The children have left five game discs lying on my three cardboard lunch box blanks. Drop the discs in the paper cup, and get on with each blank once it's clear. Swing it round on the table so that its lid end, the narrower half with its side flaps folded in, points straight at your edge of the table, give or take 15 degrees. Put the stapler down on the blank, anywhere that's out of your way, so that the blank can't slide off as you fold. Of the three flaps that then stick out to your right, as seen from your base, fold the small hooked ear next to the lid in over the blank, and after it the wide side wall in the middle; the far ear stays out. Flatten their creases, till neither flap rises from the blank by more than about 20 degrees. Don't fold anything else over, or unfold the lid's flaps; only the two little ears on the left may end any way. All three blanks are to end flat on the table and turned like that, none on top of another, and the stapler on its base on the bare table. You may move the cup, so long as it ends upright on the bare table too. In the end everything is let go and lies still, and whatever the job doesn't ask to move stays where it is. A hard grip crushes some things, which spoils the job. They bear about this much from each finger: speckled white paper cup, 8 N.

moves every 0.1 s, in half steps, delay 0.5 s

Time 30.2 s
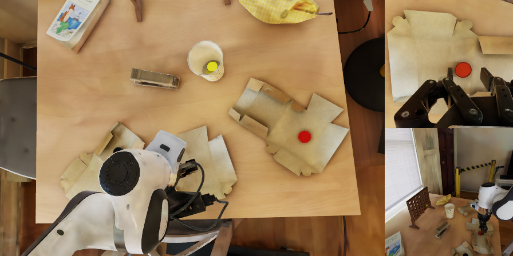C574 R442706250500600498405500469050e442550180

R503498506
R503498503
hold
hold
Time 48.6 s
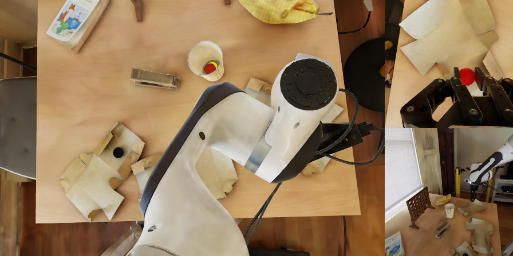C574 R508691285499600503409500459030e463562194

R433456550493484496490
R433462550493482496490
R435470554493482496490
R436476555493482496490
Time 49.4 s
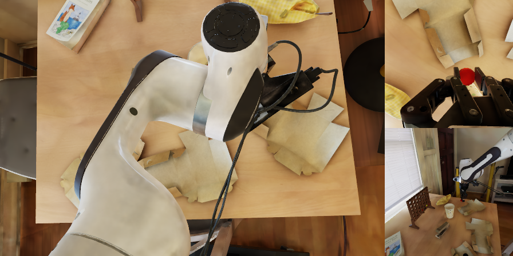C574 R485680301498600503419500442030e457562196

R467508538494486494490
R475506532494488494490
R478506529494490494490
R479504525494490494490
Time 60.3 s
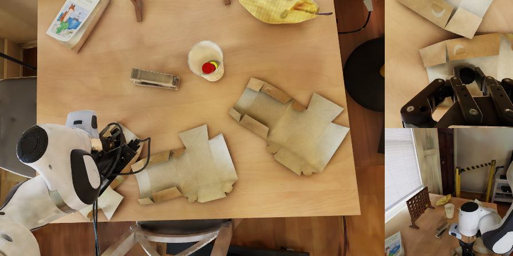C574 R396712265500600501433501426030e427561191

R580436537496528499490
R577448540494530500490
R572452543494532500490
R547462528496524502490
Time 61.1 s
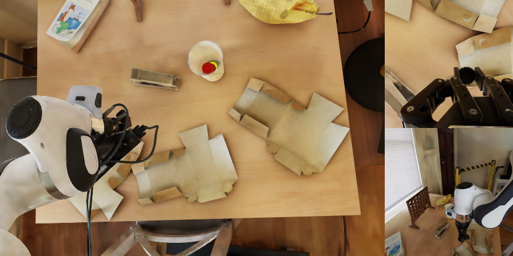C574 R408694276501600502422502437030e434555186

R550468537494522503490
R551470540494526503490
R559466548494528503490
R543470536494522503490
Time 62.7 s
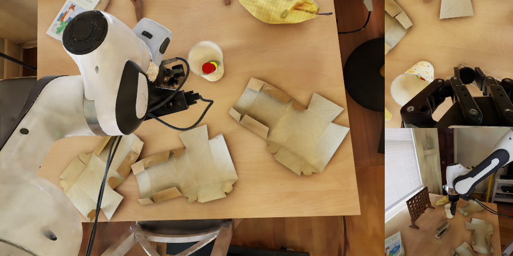C574 R443681302502600502402502479030e442561194

R534494537496522504490
R525494532497520503490
R521492528497518503490
R516490524496516504490
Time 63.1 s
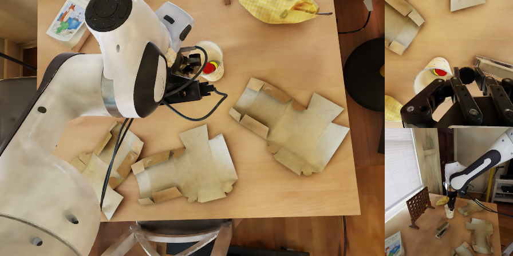C574 R452680309501600502400502492030e444565199

R513488521496514504490
R512488517496512504490
R509488514496512504490
R507486513496510504490
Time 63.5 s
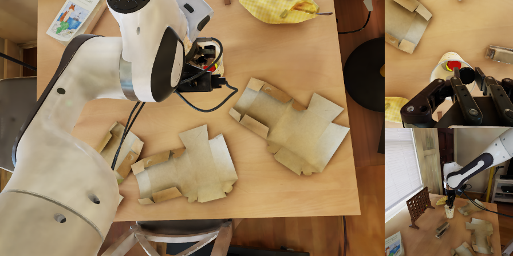C574 R459682315502600501400502504030e445570203

R506486511497510506490
R505486510497508506490
R500484506496506504490
R496482502497504503490
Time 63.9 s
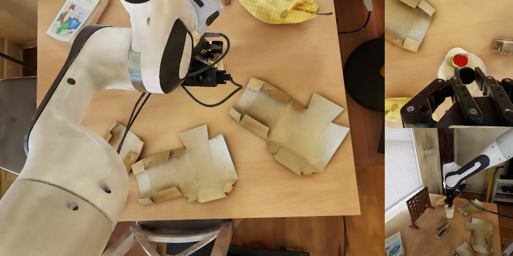C574 R462683317502600501400502509030e446573206

R492482500
R490482499
R490482499
R490482499
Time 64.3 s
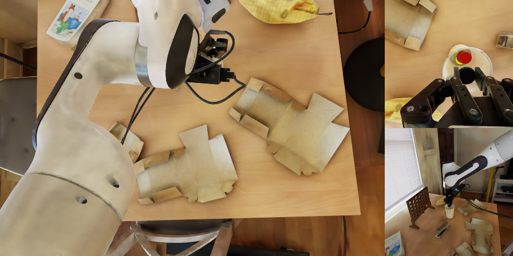C574 R464683319502600501401502513030e447575207

R491484497
R494488497
R496494496
R496496496
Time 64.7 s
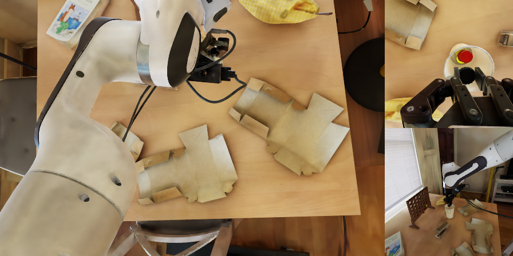C574 R465683320502600501401501514030e447575208

R498498496
hold
hold
hold
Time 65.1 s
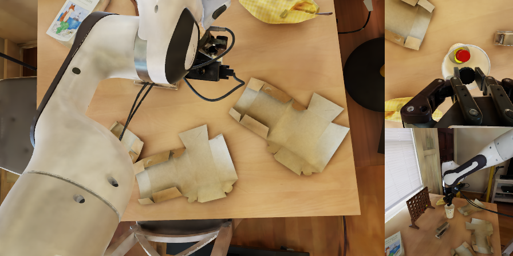C574 R464681320500600500401500515030e447575208

hold
hold
hold
R500500497499500501519
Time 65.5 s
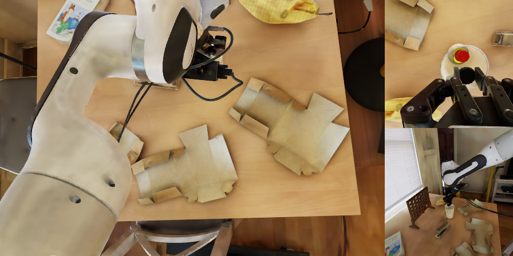C574 R463681320501600500401501515030e446575207

R500500497499500501519
R500500497499500501519
R500500500500500500512
hold
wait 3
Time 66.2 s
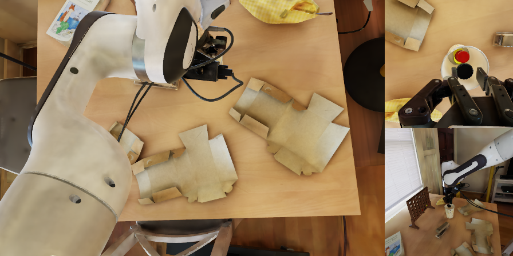C574 R463681319500600499401501515046e446575207

hold
hold
hold
hold
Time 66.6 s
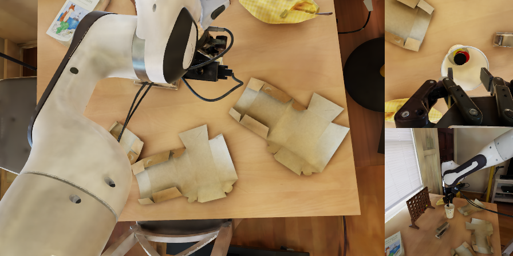C574 R463681319500600499401501515049e447575207

R522494488501514501500
R543488478501528501500
R566488466501544501500
R575492456501552501500
R577496451501556501500
R575500450503558500500
R572500453503558500500
R571502454503558500500
R572500456504560498500
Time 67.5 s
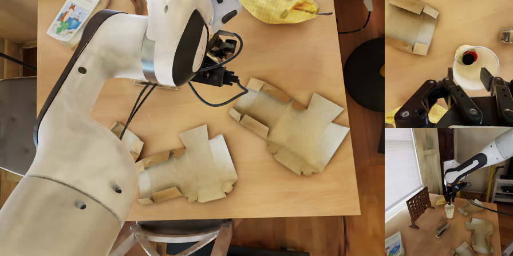C574 R470680317500600499404501527049e448574206

R574500457504560498500
R574500457504560498500
R572500458504558498500
R572500458504558498500
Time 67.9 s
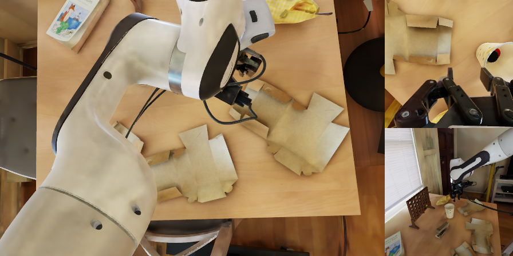C574 R484680309500600498417501556049e450570204

R572500458504558498500
R572502458504560498500
R573500461506560500500
R574500463504558498500
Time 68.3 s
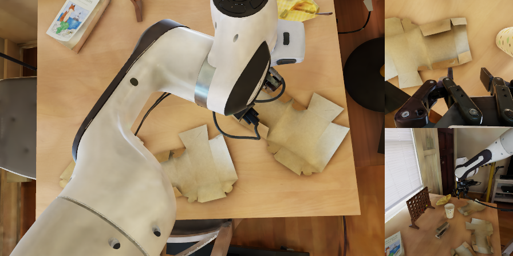C574 R496680303500600497436502577049e452568202

R574500463504558498500
R574500463504558498500
R574500463504558498500
R575500461504558498500
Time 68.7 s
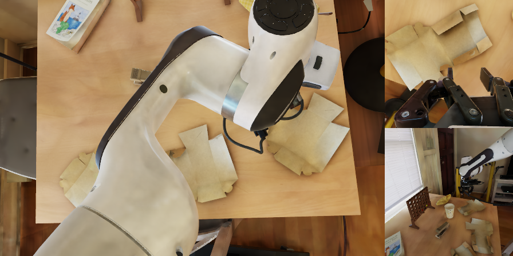C574 R507680297500600497458502591049e454567201

R577502463504560498500
R577502463503560497500
R577504465503558497500
R577520465503558497500
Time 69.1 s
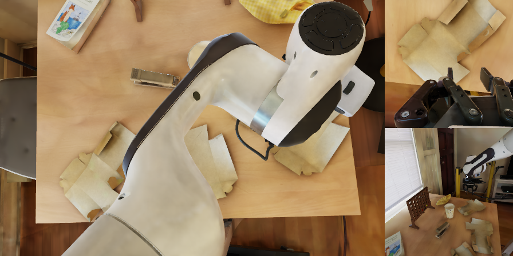C574 R521680289499600498489502599049e458566200

R576536467500556497500
R556538479500542497500
R538560492500526497500
R523580505501516496500
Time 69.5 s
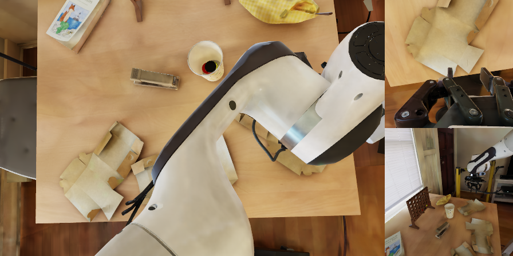C574 R532679282499600499518501598049e461566199

R516594512500510494500
R512586514500508494500
R512580514501506496500
R512568517503504494500
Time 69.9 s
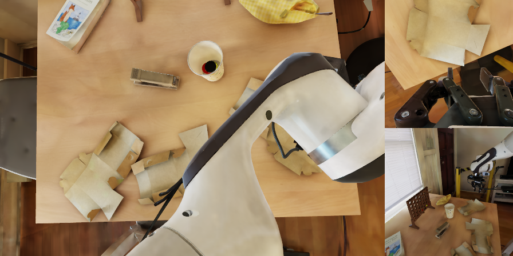C574 R541682276497600499539502592049e463568200

R513556518504504496500
R512548517
R512542517
R512536517
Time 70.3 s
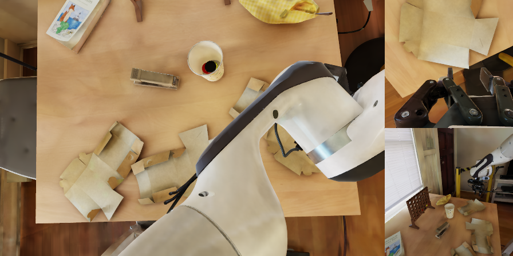C574 R541694275498600498542503591049e464573204

R513534518
R512532519
R512530519
R512532519
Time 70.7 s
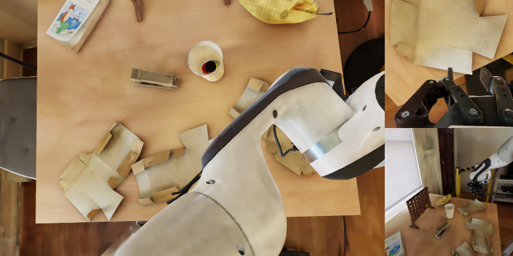C574 R541700275499600498543502590049e465576206

R512526519
R513522518
R513516518
R510514518
